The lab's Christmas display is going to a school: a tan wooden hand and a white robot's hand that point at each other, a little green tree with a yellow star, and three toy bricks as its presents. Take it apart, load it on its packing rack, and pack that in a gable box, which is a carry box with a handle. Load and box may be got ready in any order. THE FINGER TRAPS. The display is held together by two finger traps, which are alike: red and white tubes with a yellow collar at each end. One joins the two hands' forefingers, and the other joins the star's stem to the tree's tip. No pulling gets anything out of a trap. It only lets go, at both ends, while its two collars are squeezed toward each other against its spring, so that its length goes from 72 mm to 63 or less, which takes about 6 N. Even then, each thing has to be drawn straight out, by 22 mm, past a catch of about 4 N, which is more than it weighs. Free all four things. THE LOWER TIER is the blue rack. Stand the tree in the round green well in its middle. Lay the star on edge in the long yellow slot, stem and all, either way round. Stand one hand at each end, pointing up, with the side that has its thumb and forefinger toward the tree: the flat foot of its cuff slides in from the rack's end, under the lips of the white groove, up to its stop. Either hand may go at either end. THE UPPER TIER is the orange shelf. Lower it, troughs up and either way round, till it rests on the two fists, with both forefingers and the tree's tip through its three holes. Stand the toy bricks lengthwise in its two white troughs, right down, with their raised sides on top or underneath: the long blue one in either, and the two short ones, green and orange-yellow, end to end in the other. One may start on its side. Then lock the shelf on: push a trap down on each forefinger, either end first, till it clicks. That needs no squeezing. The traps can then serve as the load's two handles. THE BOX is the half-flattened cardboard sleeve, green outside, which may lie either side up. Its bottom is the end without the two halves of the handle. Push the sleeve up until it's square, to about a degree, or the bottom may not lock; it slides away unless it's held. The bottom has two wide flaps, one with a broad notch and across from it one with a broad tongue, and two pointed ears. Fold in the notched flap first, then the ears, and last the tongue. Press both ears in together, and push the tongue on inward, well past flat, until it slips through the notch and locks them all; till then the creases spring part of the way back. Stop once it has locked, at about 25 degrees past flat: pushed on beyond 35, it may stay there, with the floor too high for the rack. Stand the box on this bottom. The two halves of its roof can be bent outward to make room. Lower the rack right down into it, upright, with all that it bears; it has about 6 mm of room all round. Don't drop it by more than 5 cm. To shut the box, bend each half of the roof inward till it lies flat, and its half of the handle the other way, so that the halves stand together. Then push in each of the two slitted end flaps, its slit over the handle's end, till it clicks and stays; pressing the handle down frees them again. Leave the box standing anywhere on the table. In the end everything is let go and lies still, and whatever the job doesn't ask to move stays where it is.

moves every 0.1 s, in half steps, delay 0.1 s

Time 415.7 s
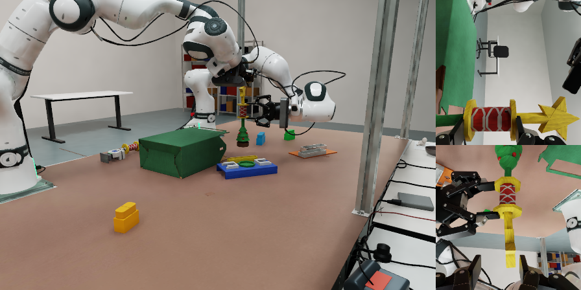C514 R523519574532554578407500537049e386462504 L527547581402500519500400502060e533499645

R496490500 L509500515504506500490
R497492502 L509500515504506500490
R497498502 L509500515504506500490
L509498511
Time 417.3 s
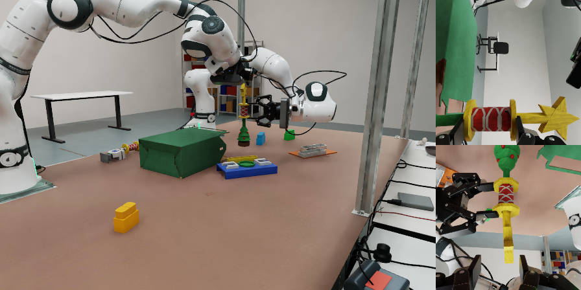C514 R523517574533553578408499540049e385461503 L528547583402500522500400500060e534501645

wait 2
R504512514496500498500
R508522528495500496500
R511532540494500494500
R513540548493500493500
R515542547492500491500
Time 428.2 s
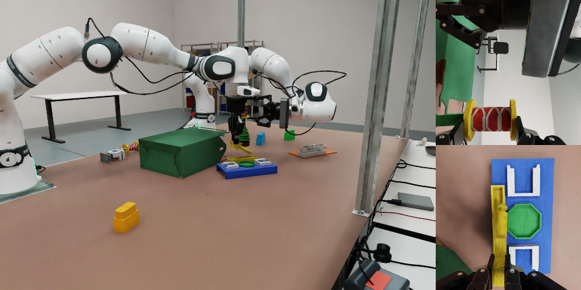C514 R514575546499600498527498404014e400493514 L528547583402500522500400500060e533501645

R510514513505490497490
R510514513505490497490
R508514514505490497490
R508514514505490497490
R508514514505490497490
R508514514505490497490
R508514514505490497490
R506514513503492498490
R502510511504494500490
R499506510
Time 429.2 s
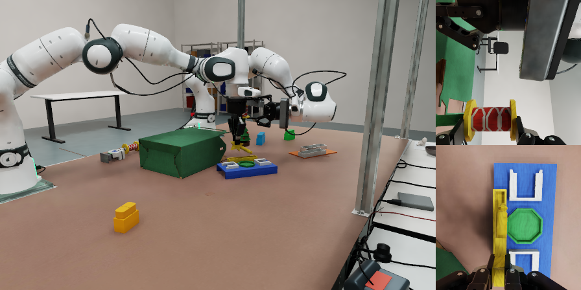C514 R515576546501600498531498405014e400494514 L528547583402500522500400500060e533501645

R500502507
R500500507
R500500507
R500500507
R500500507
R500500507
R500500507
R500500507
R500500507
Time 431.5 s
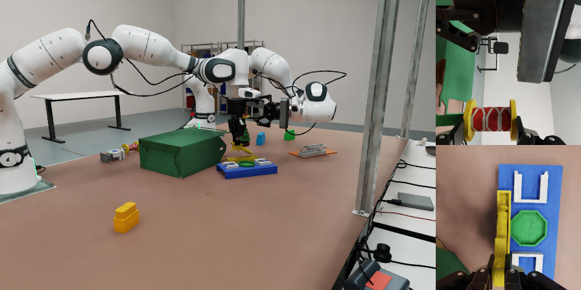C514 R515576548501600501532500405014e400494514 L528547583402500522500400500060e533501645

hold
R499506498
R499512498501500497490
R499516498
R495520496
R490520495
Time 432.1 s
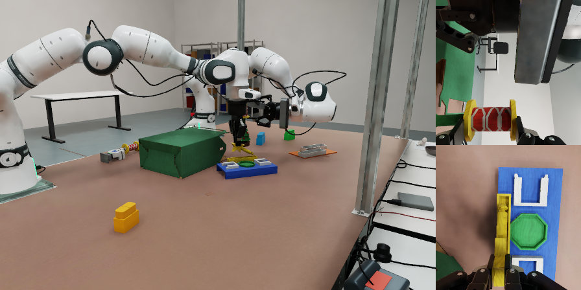C514 R516578548502600501532500405014e401495514 L528547583402500522500400500060e533501645

R490518495502500499490
R490512495
R489506493
R486498492
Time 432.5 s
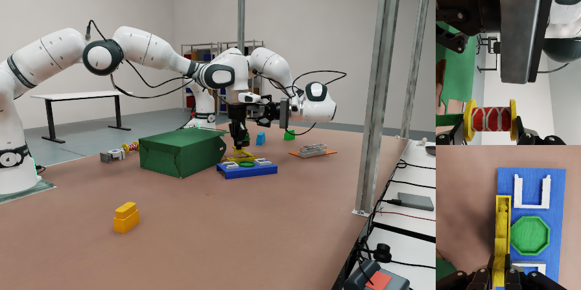C514 R517581548504600502532500405014e401495514 L528547583402500522500400500060e533501645

R484492493
R485490495
R485490495
R485490495
R485492495
R485492495
R485492495
R485492495
R485492495
R484494493
R482498494
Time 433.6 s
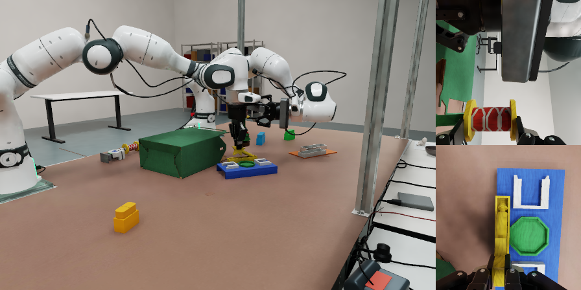C514 R517580548504600502532500405014e400494514 L528547583402500522500400500060e533501645

R485504495
R489508497
R492512498
R492512498
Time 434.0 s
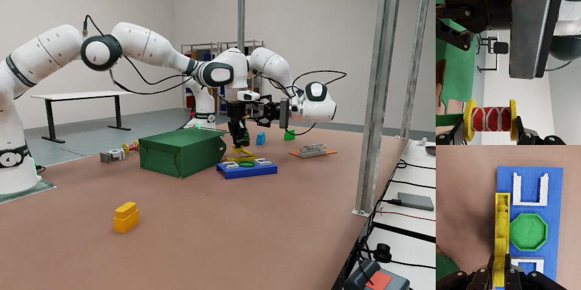C514 R516579547504600502532501405014e400491513 L528547583402500522500400500060e533501645

R493512500
R495510499
R495510499
R495510499
R495510499
R495510499
R495510499
R495508499
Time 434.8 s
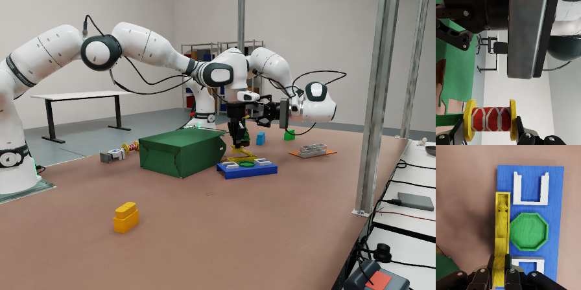C514 R516580547504600502532501405014e400491513 L528547583402500522500400500060e533501645

R496506498
hold
hold
hold
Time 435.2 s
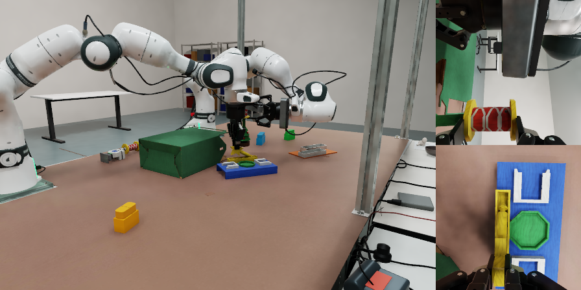C514 R515581547503600502532501405014e400491513 L528547583402500522500400500060e533501645

hold
R500506500501500495490
R500512500503500489490
R496514500503500489490
R489514497503500489490
R486514497504500488490
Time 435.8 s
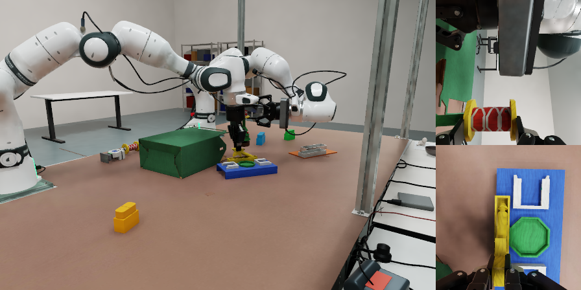C514 R517583548509600504532501405014e399488513 L528547583402500522500400500060e533501645

R486510497504500488490
R485512495504500488490
R485512495504500488490
R488510496504500488490
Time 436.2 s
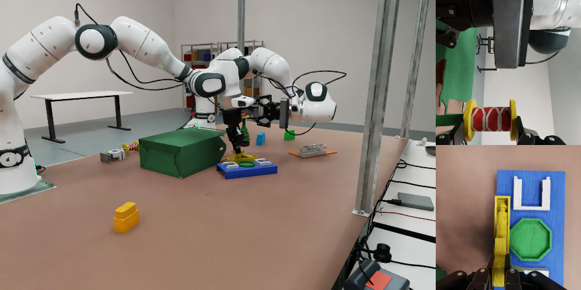C514 R517585548516598506532500405014e396482512 L528547583402500522500400500060e533501645

R489512497504500488490
R490514499503500486490
R492512498504500488490
R492506498502500492490
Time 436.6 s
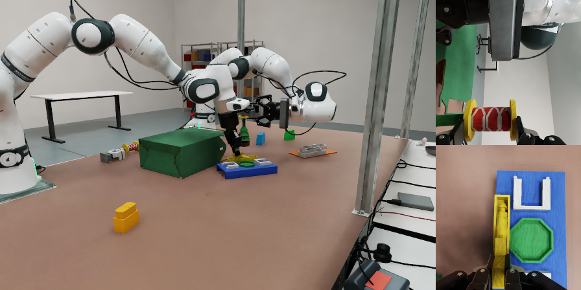C514 R516588548524597508532500405014e395478512 L528547583402500522500400500060e533501645

R493500497
R495498499
hold
hold
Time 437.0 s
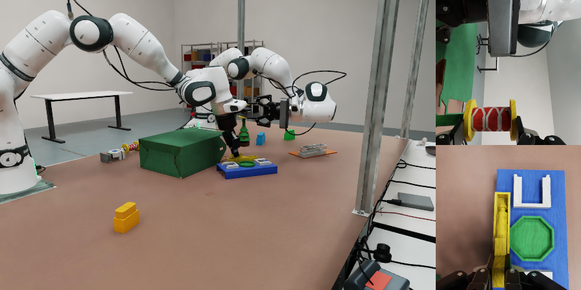C514 R515588547526596509532500405014e394477511 L528547583402500522500400500060e533501645

hold
hold
R500500500500498500515
R500500500500498500515
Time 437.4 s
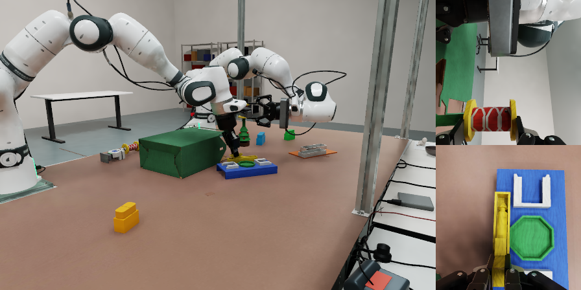C514 R515588547526596509532500405014e394476511 L528547583402500522500400500060e533501645

R500500500500500500515
R500500500500500500507
hold
hold
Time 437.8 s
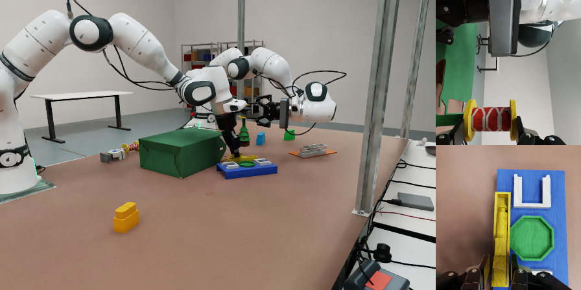C514 R515588547526596509532500405029e394476511 L528547583402500522500400500060e533501645

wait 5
R493472497
R485442495
R477416493
R475404478503494498515
R474404465507490496515
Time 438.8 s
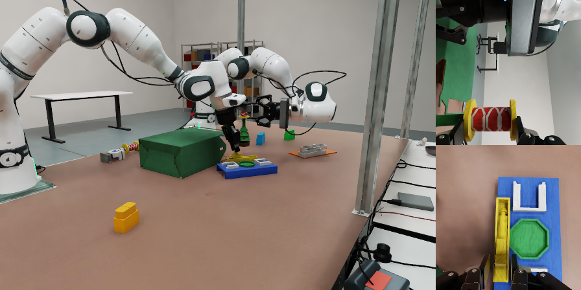C514 R515581547528595509532500405029e391472510 L528547583402500522500400500060e533501645

R475414455509486495515
R483424442511482491500
R490430438515478486500
R495440442514478484500
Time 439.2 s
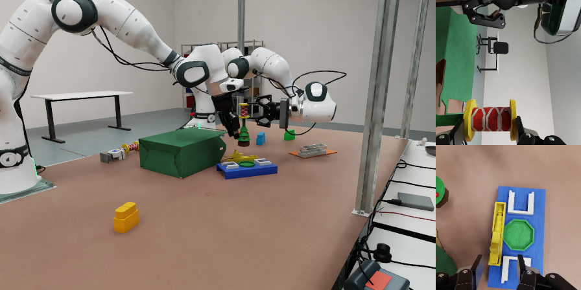C514 R513567541531594516539503408044e386462504 L528547583402500522500400500060e533501645

R497450445518476480500
R499456449519472477500
R498474459520470476500 L499488472498492501490
R500488465519472477500 L496478444498484501490
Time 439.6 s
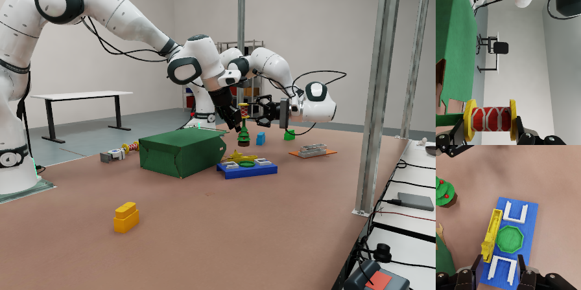C514 R514558533538588530552507415044e382457494 L528547583402500522500400500060e533501645

R502496476516478481500 L495472430498480501490
R505500481516478481500 L495470414497474499490
R509502485520476479500 L493468404497470499490
R515504486517480482500 L495472414497472502490
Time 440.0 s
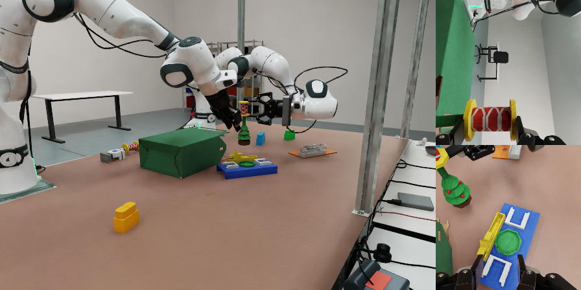C514 R512557528542580543564507424044e380456484 L527543575401501514499400500060e533500645

R521508480520478479500 L495470414498466504490
R523508476523474476500 L497468410498460504490
R525508475527470472500 L498468405498450504490
R527506472530468472500 L500464404496446505490
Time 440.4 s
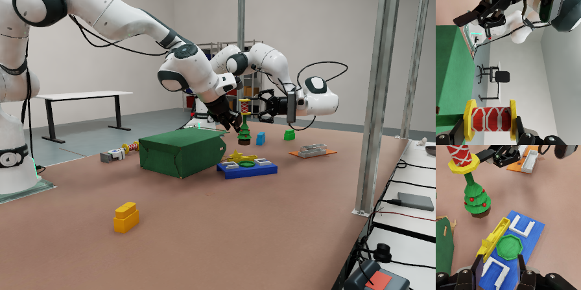C514 R512557526543572554575505434044e381459473 L527540563400502498498400502060e532495646

R527504472533468473500 L499462407497444507490
R531498474534468472500 L499460409497444507490
R542504500530476477500 L498470424498450504490
R550510521526486484500 L496480439498458504490
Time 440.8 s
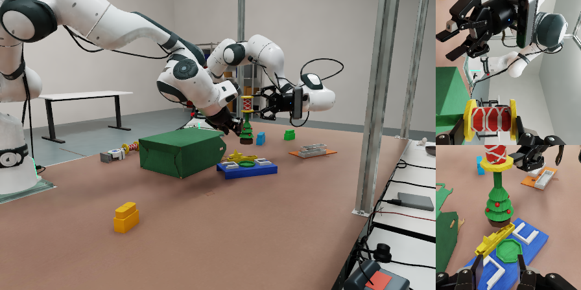C514 R511560521541560569586501449044e382467460 L528536549404501473499400503060e528484648

R553514538520492490500 L497486453497468502490
R548514544515496493500 L499490461495472503490
R541510533511496495500 L504494467495480503490
R535504516508500498500 L505504474494484501490
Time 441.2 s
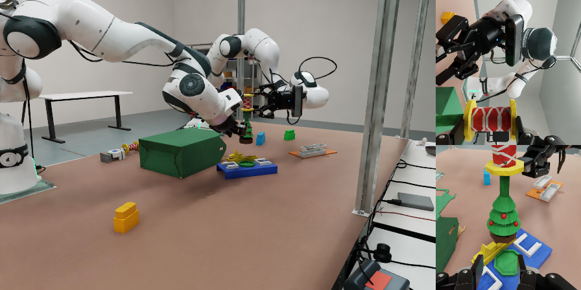C514 R515563525539553575589500454044e386474456 L527534544408500460499400502060e524476650

R531500500505500497500 L507510477494488501490
R528500492 L507514477494490501490
R524502490 L507516477494490501490
R523504491 L508516474496490500490
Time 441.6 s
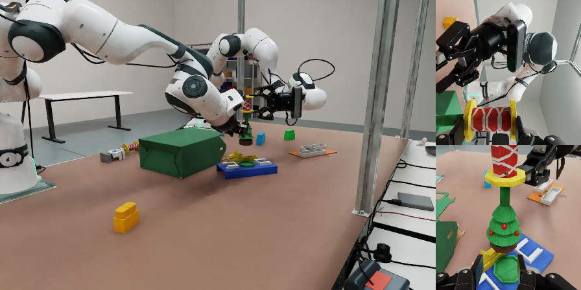C514 R516562527539552576589500454044e387476456 L526536544410500457499400502060e524475650

R522504494 L508518474496492500490
R522506494 L508514474494492501490e514514501
R522506494 L509510476494492501490e514514501
R522506494 L511506477494494501490
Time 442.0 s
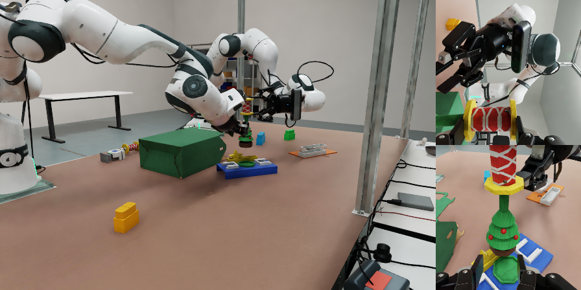C514 R516562527540552576589499454044e387476456 L526538543410501456499400501060e524475650

R522506494 L515504482494494501490
R522506494 L516504483494494501490
R517506494 L516504483494494501490
R512506497 L515504482494494501490
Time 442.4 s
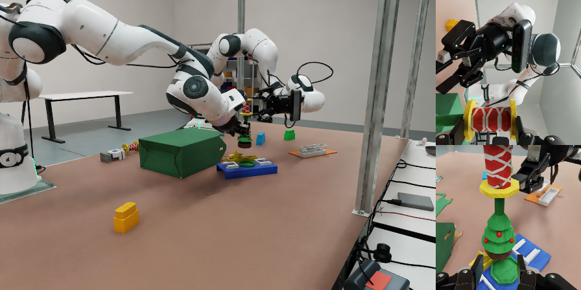C514 R518562527540551576588500453044e388477456 L526538543410500455499400501060e524475650

R506506499 L515504482493496500490
L515504482493496500490
L515504482494496501490
L515504482494496501490
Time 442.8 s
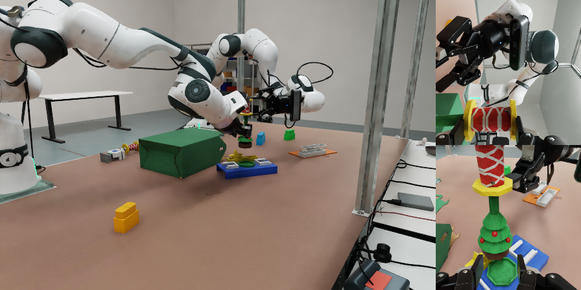C514 R519563526541550577588500453044e388479456 L526538543410500455499400502060e524475650

L515504482496496500490
L515504482496496500490
L516504483496494500490
L516504483496494500490
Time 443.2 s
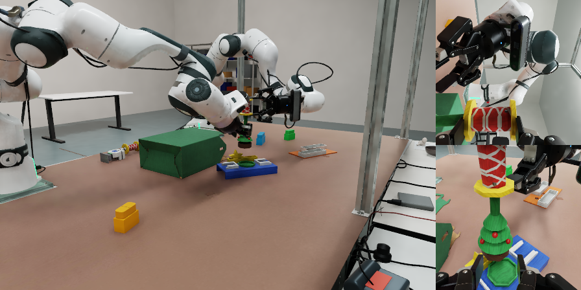C514 R519563527540550577589499454044e389479456 L525538542410500455499400502060e524475650

L516502483496496500490
L516502483494496501490
L515502482494496501490
L515502482494496501490
L516502483494496501490
L516502483494496501490
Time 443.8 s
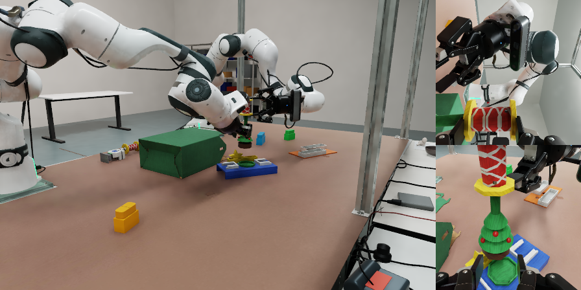C514 R519563526540550577589500454044e389479456 L526538542411500455499400502060e524475650

L516502483494496501490
L516502483494496501490
L516502483494496501490
L514502484496496500490
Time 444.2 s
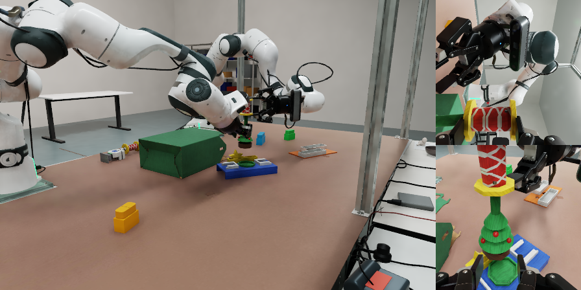C514 R519563527540550577589500454044e389479456 L526538542411500455499400502060e524475650

L512502485
L507500489
L504500491
L504498491
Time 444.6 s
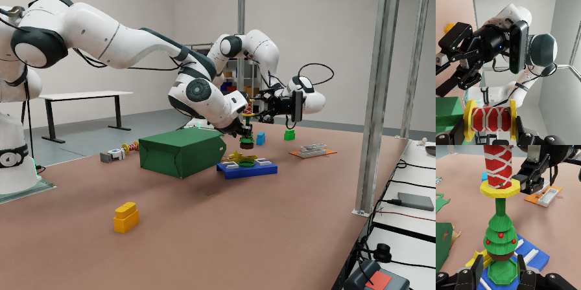C514 R519563527540550577589500454044e389479456 L527538541411499454499400503060e525476650

L502498492
L502500492
L502500492
L502500492
L502500492
L504508491
L505516490
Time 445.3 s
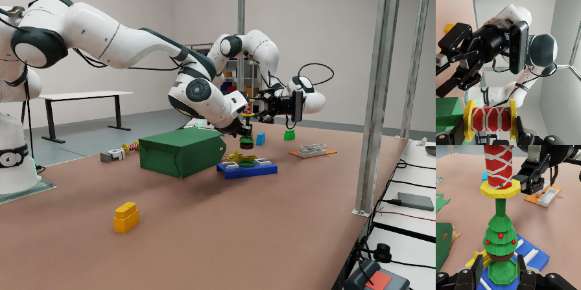C514 R519563527540550577589500454044e389479456 L527539541411499454499400503060e525476650

L504524491
L504530491
L502534492
L503536493
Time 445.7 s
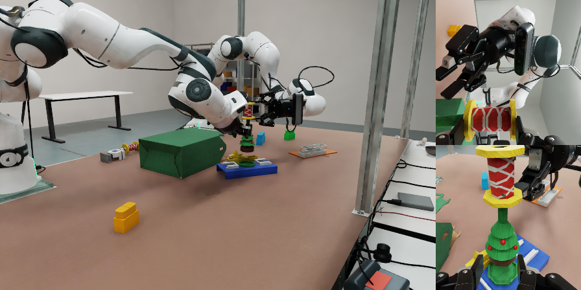C514 R519563527540550577589500454044e389479456 L527542540411499454499400503060e526478649

L501536495
L501532495
L501526495
L502516496
